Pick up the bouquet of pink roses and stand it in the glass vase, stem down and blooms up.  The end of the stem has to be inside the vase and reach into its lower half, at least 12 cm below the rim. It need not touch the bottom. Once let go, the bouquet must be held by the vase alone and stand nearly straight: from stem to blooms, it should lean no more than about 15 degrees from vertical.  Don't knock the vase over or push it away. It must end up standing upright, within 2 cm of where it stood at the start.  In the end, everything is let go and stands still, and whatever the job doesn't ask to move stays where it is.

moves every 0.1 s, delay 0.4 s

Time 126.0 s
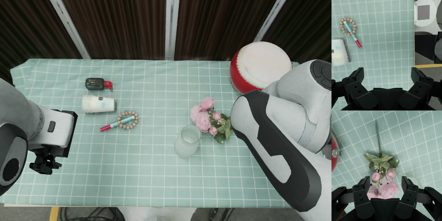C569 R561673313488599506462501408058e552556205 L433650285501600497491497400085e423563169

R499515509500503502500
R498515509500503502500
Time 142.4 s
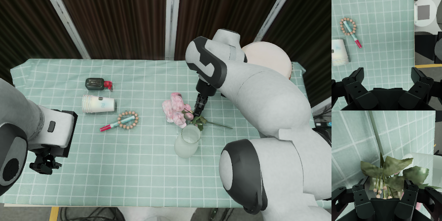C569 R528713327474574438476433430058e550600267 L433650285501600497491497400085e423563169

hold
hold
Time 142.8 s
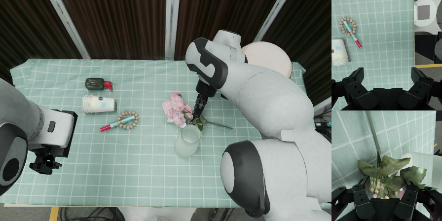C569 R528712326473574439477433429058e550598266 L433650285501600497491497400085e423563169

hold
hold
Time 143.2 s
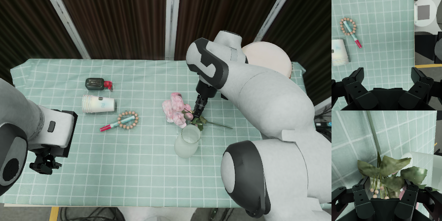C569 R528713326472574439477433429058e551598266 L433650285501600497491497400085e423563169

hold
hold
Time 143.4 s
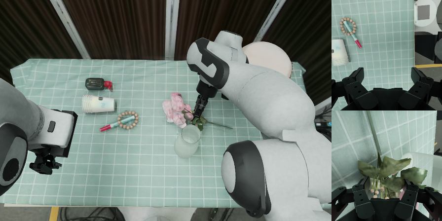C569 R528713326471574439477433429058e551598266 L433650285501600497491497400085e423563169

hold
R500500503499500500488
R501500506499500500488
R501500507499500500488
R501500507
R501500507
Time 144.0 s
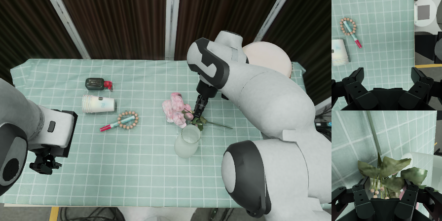C569 R528713326471574439477433429058e551598266 L433650285501600497491497400085e423563169

R501501505
R501501504
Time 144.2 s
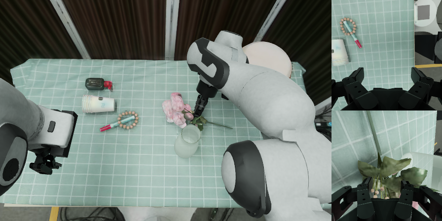C569 R528713326471574439477433429046e551598266 L433650285501600497491497400085e423563169

R501502504
R501502504
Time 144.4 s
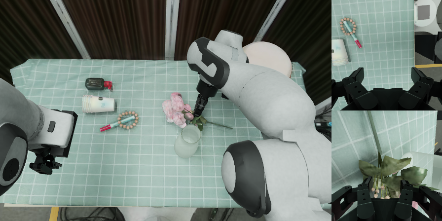C569 R528712327471574440477434429046e551598266 L433650285501600497491497400085e423563169

R501502504
R501502504
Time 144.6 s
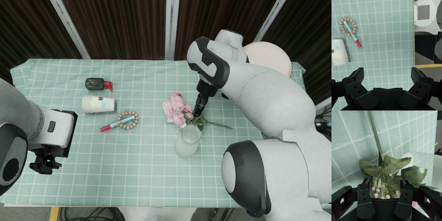C569 R528712327471575440477434429046e551598266 L433650285501600497491497400085e423563169

R501502504
R501502503
R501503503
R501503502
R501502501
hold
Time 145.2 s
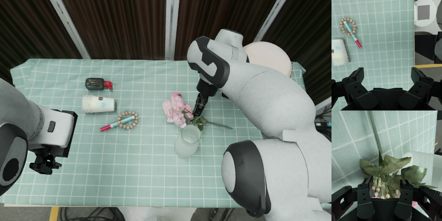C569 R528712327471574440478433429046e551598266 L433650285501600497491497400085e423563169

hold
hold
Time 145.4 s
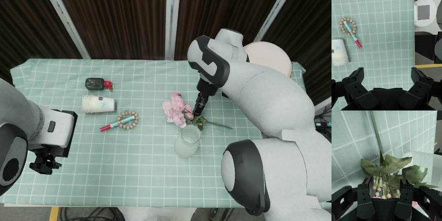C569 R528712328471574439478433429046e551599266 L433650285501600497491497400085e423563169

hold
hold
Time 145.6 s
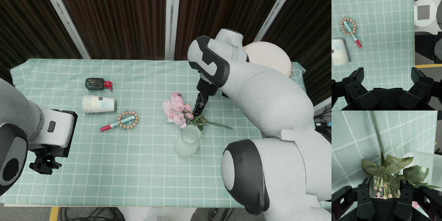C569 R528713328471574439478433429046e551600267 L433650285501600497491497400085e423563169

hold
hold
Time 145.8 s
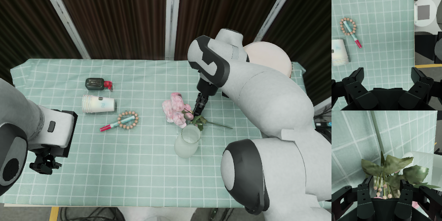C569 R528712328471574439478433429046e551600267 L433650285501600497491497400085e423563169

hold
hold
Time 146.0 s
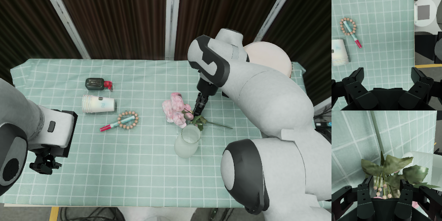C569 R528712328471574439478433429046e551600267 L433650285501600497491497400085e423563169

hold
R500500500501500499460
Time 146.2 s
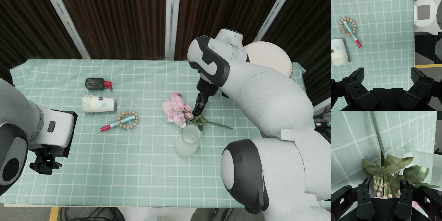C569 R528713328471573439478432430046e551600267 L433650285501600497491497400085e423563169

R500500500501500499460
R500500500501500499460
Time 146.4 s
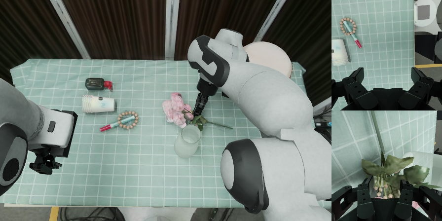C569 R528713328471573439478432430046e551600267 L433650285501600497491497400085e423563169

R500500500501500500470
R500502499501500500475
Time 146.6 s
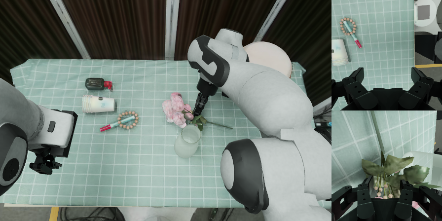C569 R528713328471573439477432430046e551600267 L433650285501600497491497400085e423563169

R500502499501500500475
R500502499501500500475
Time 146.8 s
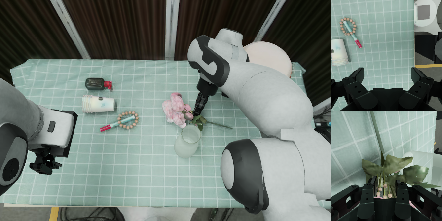C569 R528712328471573439477432430028e551600267 L433650285501600497491497400085e423563169

R500502499
R500502499
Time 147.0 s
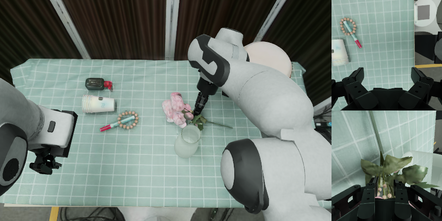C569 R528712328471573439477432430025e551600267 L433650285501600497491497400085e423563169

R500502499
R500502499
R501489499
R502476500502500499490
R501455499503501503490
R501436498504501506490
R500423495504502513490
R498418491504502520490
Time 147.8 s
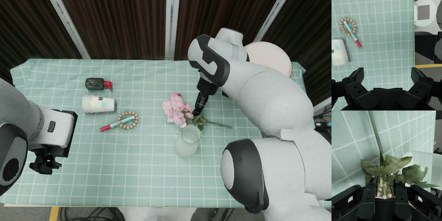C569 R528712328471573439477432430025e551600267 L433650285501600497491497400085e423563169

R498423489505503524490
R498432488505503526490
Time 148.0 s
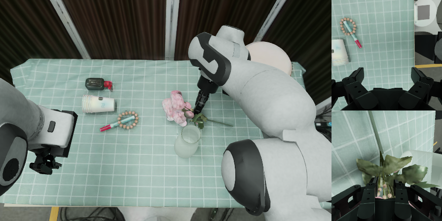C569 R529708330471575440477434429025e551598266 L433650285501600497491497400085e423563169

R497438487505502526490
R495441486505502527490
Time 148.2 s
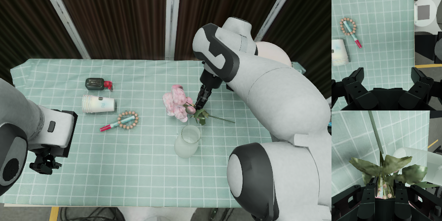C569 R528698331466575443479435427025e553593263 L433650285501600497491497400085e423563169

R494441487505501527490
R494440487505501527490
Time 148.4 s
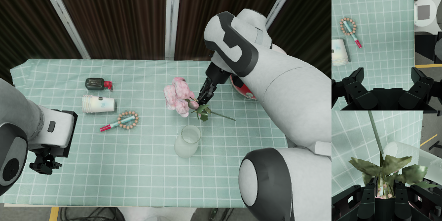C569 R529688331457572446485435426025e556588259 L433650285501600497491497400085e423563169

R494439486506501526490
R494438486506502526490
